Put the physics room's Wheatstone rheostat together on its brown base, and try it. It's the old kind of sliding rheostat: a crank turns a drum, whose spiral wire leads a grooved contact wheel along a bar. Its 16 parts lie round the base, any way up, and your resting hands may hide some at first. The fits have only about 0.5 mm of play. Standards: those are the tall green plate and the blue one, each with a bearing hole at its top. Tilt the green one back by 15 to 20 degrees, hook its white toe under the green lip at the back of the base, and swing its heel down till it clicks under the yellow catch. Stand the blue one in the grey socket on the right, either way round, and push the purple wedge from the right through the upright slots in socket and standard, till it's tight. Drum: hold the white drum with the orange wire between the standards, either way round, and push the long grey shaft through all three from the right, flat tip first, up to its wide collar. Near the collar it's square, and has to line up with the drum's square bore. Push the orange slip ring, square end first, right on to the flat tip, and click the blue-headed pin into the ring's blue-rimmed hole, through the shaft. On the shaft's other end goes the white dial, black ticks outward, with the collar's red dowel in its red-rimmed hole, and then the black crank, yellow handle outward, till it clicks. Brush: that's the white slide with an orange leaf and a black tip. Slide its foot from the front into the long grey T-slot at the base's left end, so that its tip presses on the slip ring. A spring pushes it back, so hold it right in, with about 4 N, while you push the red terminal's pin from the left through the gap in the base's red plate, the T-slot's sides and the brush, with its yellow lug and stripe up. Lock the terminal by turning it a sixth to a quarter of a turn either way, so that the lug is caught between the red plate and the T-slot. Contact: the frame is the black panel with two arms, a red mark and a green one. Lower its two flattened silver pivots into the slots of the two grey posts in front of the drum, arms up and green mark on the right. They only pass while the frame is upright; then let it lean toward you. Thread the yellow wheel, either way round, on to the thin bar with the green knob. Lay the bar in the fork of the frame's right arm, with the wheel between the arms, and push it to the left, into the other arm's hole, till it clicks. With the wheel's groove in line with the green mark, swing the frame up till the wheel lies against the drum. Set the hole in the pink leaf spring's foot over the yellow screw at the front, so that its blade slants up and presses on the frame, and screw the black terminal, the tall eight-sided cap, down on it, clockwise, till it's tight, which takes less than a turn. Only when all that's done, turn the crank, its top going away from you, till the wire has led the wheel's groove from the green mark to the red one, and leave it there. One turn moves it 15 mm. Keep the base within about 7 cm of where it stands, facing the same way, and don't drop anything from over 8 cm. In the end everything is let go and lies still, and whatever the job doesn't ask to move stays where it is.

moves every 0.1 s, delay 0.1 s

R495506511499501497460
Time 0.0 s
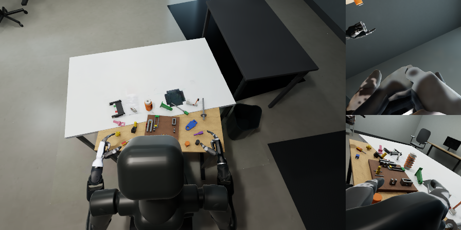C562 R552739341412505548543463582071e574761237 L425736334590476537456466583073e408763230

R490513522498503495460
R483515537497505494476
R479516547496506494495
R476513555496507496500
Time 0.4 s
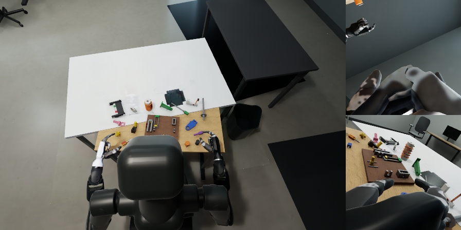C562 R548746352417516554545462581030e570764246 L425736334590476537456466583073e408763230

R475510559496507497500
R474509561495506500500e449513562
R473508560495506501500e431509562
R468509560493506504500
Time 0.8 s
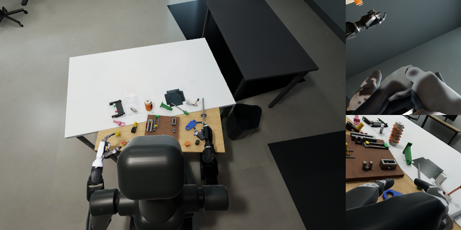C562 R541753374425527561551465579030e557768266 L425736334590476537456466583073e408763230

R462510559492504505500
R458510557492502501500
R454510554491500498500
R452507546490498494500e453476549
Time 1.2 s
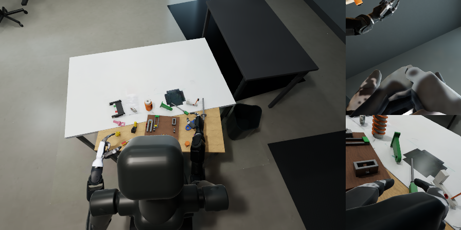C562 R529761394430537561555474579030e536765285 L425736334590476537456466583073e408763230

R452503541490497492500e456473544
R455498532493496493500
R459494525495495493500
R472496517496497493500e479482520
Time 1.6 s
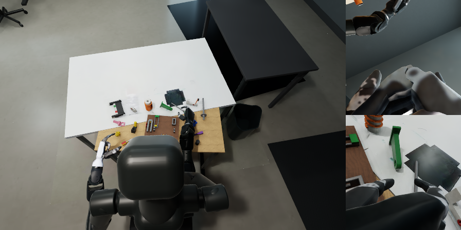C562 R515765406434553553549477584030e523757298 L425736334590476537456466583073e408763230

R478497513496498494500
R485497507498498498500
R492496504
R499498502
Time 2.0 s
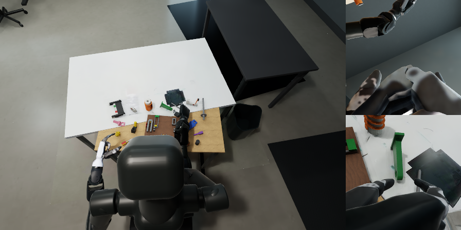C562 R510764409436558550547478586030e519753302 L425736334590476537456466583073e408763230

Re496499500
hold
hold
hold
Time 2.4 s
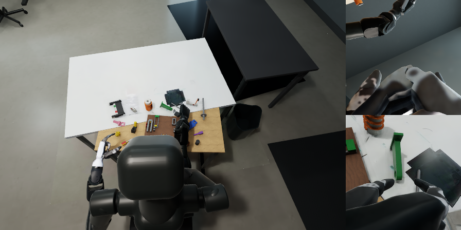C562 R510764409436558550547478585030e518752303 L425736334590476537456466583073e408763230

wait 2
R496500506494498498500
R492499512487496497500
R485493514484495498500e484468532
R479487513485494500500
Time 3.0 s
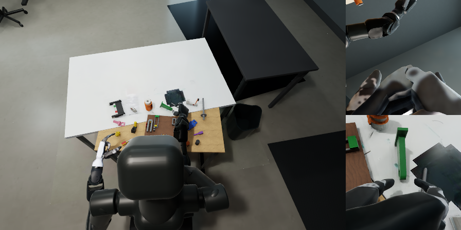C562 R509768410437568537543491590030e516748308 L425736334590476537456466583073e408763230

R474490510491494502500
R477498508495496501500
R487507505e488487506
R492511503e489491502
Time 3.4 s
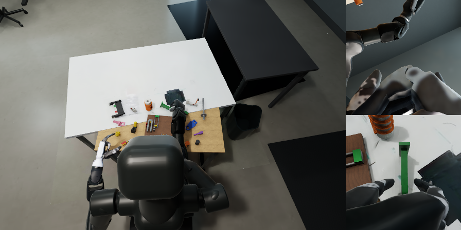C562 R501767413435571526537500593030e513740315 L425736334590476537456466583073e408763230

R492505501
R494500500
hold
hold
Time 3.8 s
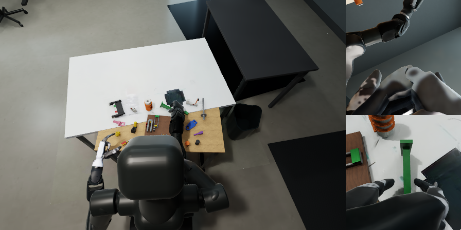C562 R499770413434571525537502593030e510738315 L425736334590476537456466583073e408763230

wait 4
R498506502
R496511504
R494513503
R495512502
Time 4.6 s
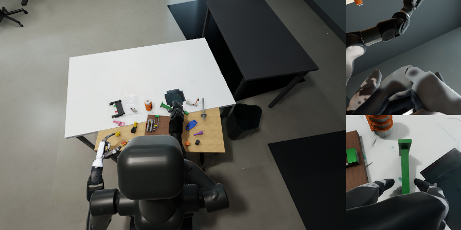C562 R497773414435571526537501593030e510738315 L425736334590476537456466583073e408763230

R498508503
R499507503e496494503
R500503502e496495502
R498500501
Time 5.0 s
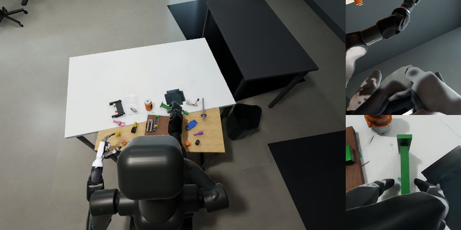C562 R498776415435571526538501592030e510737316 L425736334590476537456466583073e408763230

R496499500
hold
hold
hold
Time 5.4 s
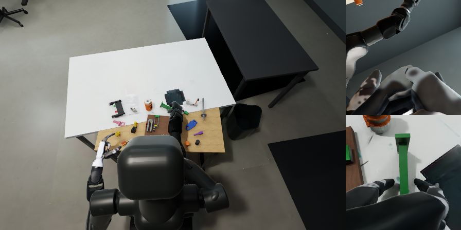C562 R497776415435571526538501592030e510736316 L425736334590476537456466583073e408763230

R500500500500500501473
R500500500500500501473
R500500500500500500492
R500500500500500500494
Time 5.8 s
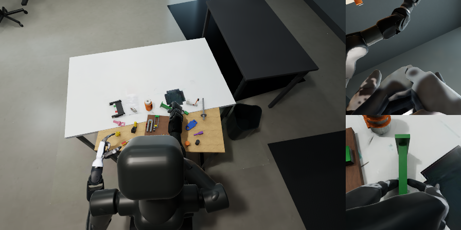C562 R497776415434571526538501593011e510736316 L425736334590476537456466583073e408763230

R501500500500500500494
R501500500500500500494
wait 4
R500491500
R501481499
R505468504502500498494
R508460508505500497494
R510447516511498492494
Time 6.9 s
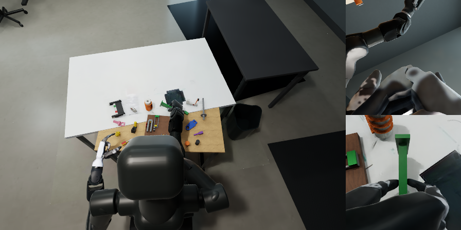C562 R498769415435571525536500593011e509735317 L425736334590476537456466583073e408763230

R513438522515496488494e500488509
R508431522518493485494
R506428521520493485494
R500431516520492483494
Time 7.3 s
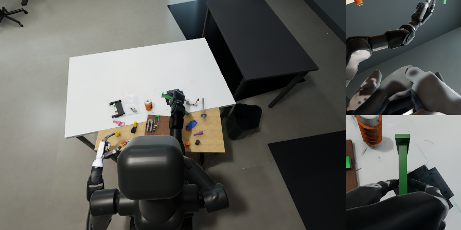C562 R500744422446575537526473593011e509732320 L425736334590476537456466583073e408763230

R497436512519491482494
R492442507519490482494
R489445504518490481494e517500509
R484453499517490481494e520502508
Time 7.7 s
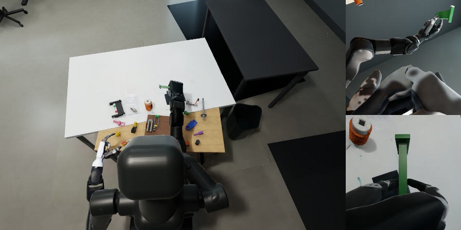C562 R495721425458576549502447584011e512730322 L425736334590476537456466583073e408763230

R485460496516489480494
R483470492514489480494
R480475489514489480494
R476482485513488479494e522505505
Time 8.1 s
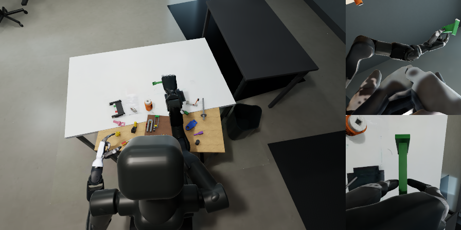C562 R486708421469574559473433570011e517731325 L425736334590476537456466583073e408763230

R476489483512488479494e527505506
R481500483510489477494
R483508482509489477494
R483516479507488478494e529506504
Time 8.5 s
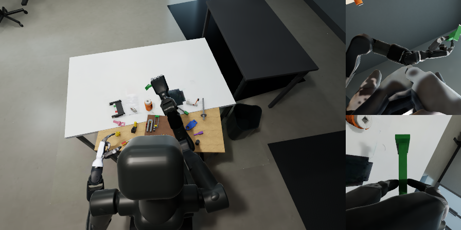C562 R475706413479572566442437551011e525732326 L425736334590476537456466583073e408763230

R483522477506487478494e533504505
R492531478506488476494
R496536478505489476494
R500545476502489476494e536503501
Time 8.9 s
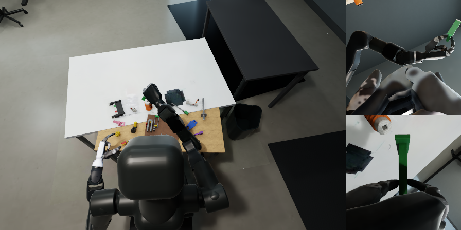C562 R468717403489571569417455533011e535734327 L425736334590476537456466583073e408763230

R502551474501488476494e539500502
R514555477500489475494
R521558479499491476494
R521552482499493482494
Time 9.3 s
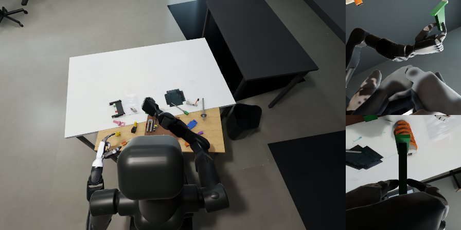C562 R469737392501572569403485517011e546735327 L425736334590476537456466583073e408763230

R518547484498495486494e531496500
R514535490498497491494e526491503
R513525496500498494494
R508514502
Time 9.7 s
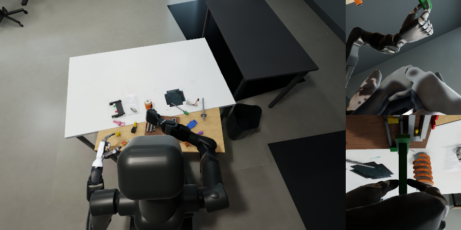C562 R473754386507574567400501510011e554736326 L425736334590476537456466583073e408763230

R504514502e508494503
R502510501e506492504
R504503503
R503494505
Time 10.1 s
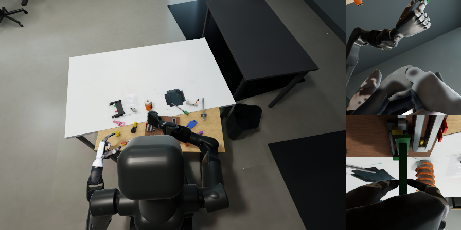C562 R475759386508574567401502510011e557735327 L425736334590476537456466583073e408763230

R501495502
R500496502
R500497501
hold
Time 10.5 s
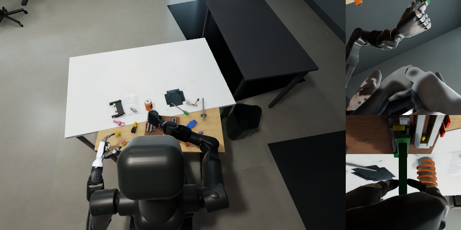C562 R475758386508573568401501510011e557734327 L425736334590476537456466583073e408763230

hold
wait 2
R502500501499500498494
R505500502499499497494
R505502503
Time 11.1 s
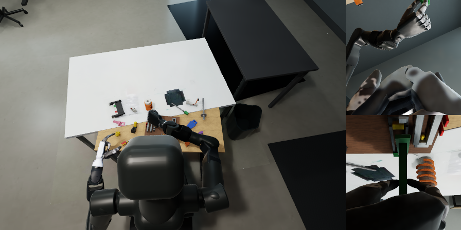C562 R475757386507574567400501510011e557733328 L425736334590476537456466583073e408763230

R504506502e507485509
R501509500e506484509
R503507502
R503505503
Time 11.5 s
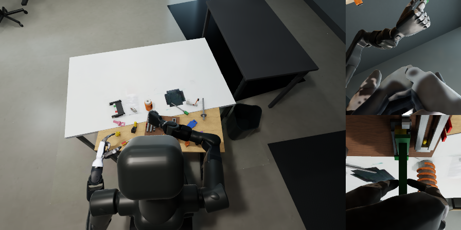C562 R475759387508574567400502509011e559730330 L425736334590476537456466583073e408763230

R501507501
R500508500e500495503
R500509499e501494504
R500500500500500500494
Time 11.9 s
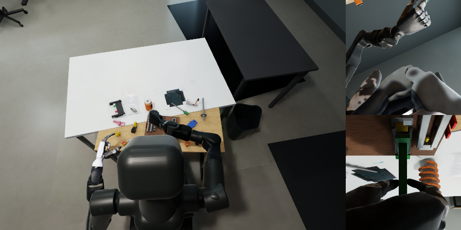C562 R476761387508573567401502510011e559728330 L425736334590476537456466583073e408763230

R500500500
hold
hold
hold
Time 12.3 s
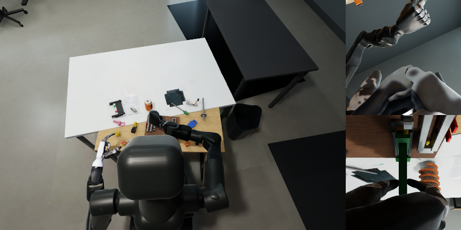C562 R476761387508574567401502510011e559727331 L425736334590476537456466583073e408763230

R500503503
R501503508499499499494
R501503510
R501502511
R500502504504499498494
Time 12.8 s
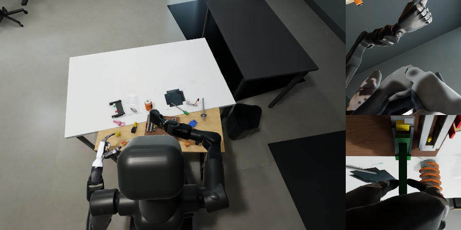C562 R476762390508574567400501510011e559727331 L425736334590476537456466583073e408763230

R499503498509499497494e500503498
R499504495511500498494
R499504493511500499494
R499505492509500498494
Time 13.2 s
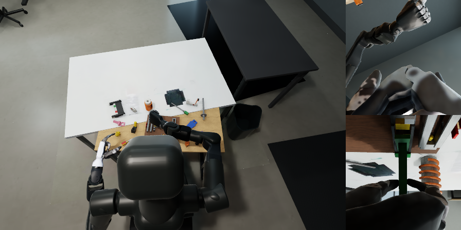C562 R476762390508565575400503509011e559728330 L425736334590476537456466583073e408763230

R499506492508500498494
R499506493508500498494
R499507493508501499494
R500508494505501499494
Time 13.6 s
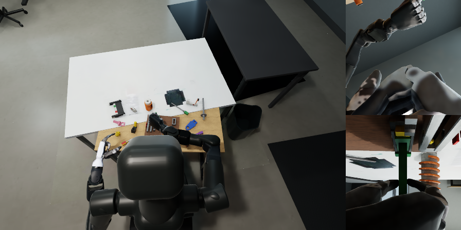C562 R476763388510553584401503510011e559732328 L425736334590476537456466583073e408763230

R500509495503500499494
R500509496
R500509497501500499494
R500508498e498509494
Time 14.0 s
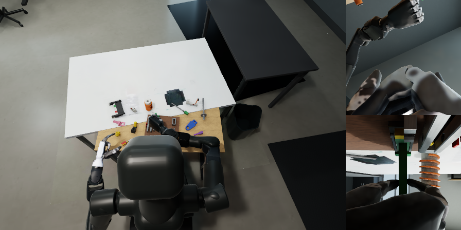C562 R476763387510550586401502510011e559734327 L425736334590476537456466583073e408763230

R500508498e498508495
R500509497
R500507498
R500507499
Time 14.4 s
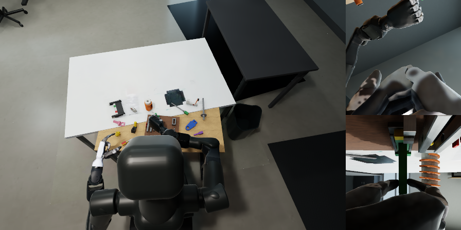C562 R476763387510549587401501510011e559735326 L425736334590476537456466583073e408763230

R500506499
R500506499
R500506499
R501505498501500499494
R501504497503500499494
R501506496504500499494
R501509496504500499494
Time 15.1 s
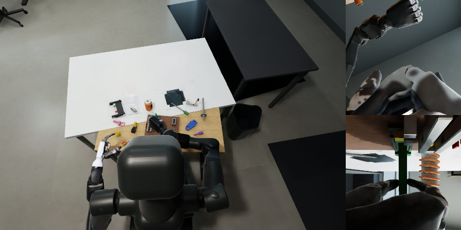C562 R476763387510546588401502510011e559736325 L425736334590476537456466583073e408763230

R501510496504500499494
R501511497503500498494e497515488
R501512498502501498494e497515488
R501514497
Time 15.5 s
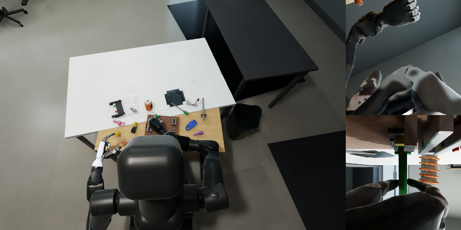C562 R476764386510538592401501510011e558739323 L425736334590476537456466583073e408763230

R501512497
R501511498
R501511498
R501511498
R501512498
R501512498
R500500500500500500494
hold
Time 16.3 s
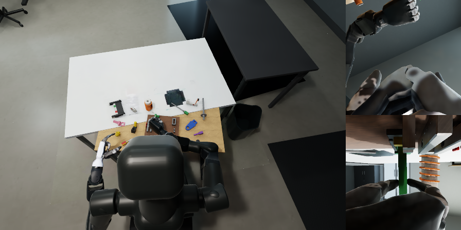C562 R476764386510538592401500511011e558741321 L425736334590476537456466583073e408763230

hold
R500502499
R500502499
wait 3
R500501500500500500540
R500501500500500500540
R500501500500500500534
R499500500500500500515
R499500500500500500508
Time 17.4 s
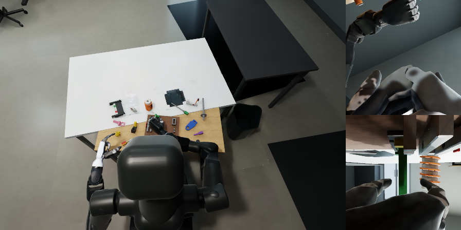C562 R476764386510538592401500511049e558741321 L425736334590476537456466583073e408763230

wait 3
R501500500
R503500500
R502495495
R501490490
R500483485e507502496
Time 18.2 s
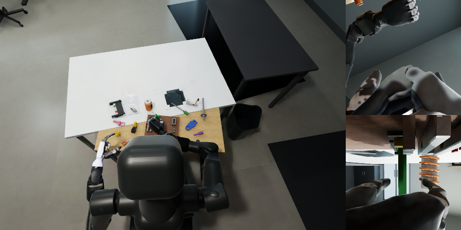C562 R476763384510538592401500511050e559741321 L425736334590476537456466583073e408763230

R500479482e508502496
R510480480493506505500
R519483480486511510500
R527490484482513511500
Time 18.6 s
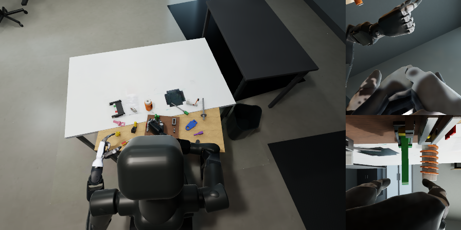C562 R478756377514548587402496518050e561742319 L425736334590476537456466583073e408763230

R530498488481513511500
R535503492481513510500
R538505493480513509500
R543506498479513509500
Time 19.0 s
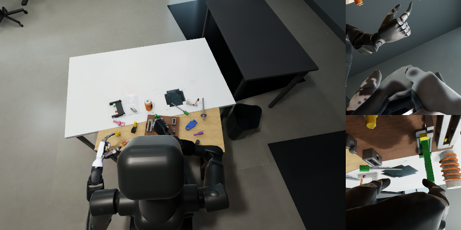C562 R490757372519573566407492536050e566743317 L425736334590476537456466583073e408763230

R546505502479514508500
R552506508480515507500
R555507511481515507500
R559509512481516508500
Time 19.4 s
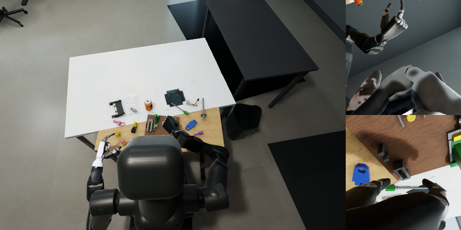C562 R505760372518591537414495551050e574741315 L425736334590476537456466583073e408763230

R562512512481517508500
R562514511482517509500
R561515509483517510500
R551517507487514509500
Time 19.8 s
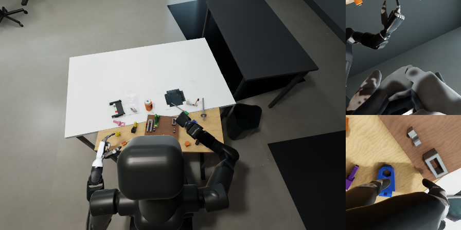C562 R524765376509599508426501567050e584738312 L425736334590476537456466583073e408763230

R542518505490512507500
R525520501494507504500
R513520499498503501500
R505513498
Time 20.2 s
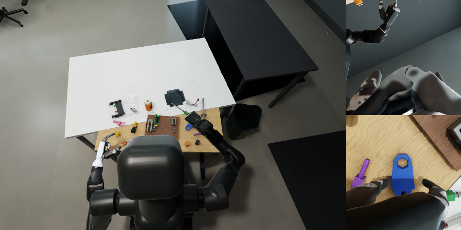C562 R535772378502600499434502575050e589737308 L425736334590476537456466583073e408763230

R503506498
hold
hold
hold
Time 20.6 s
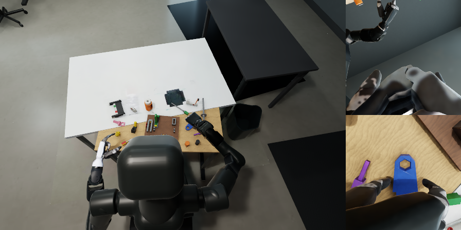C562 R535773377502600498434502575050e590738307 L425736334590476537456466583073e408763230

hold
R501505501
R501512501500499500500
R502515500
R500515498
R499512498498500499500
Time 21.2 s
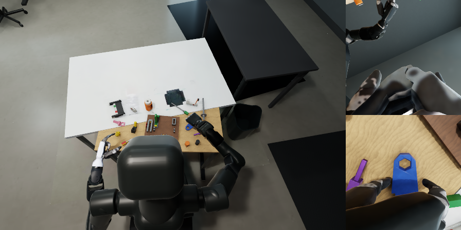C562 R536777378502600499434502575050e589739306 L425736334590476537456466583073e408763230

R499511498
R499506499
R499503500
hold
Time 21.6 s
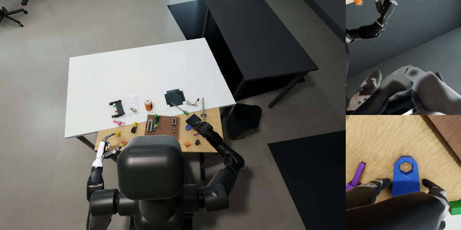C562 R536779378503600498434504575050e589740306 L425736334590476537456466583073e408763230

hold
hold
R499500500500499500460
R499500500500499500460
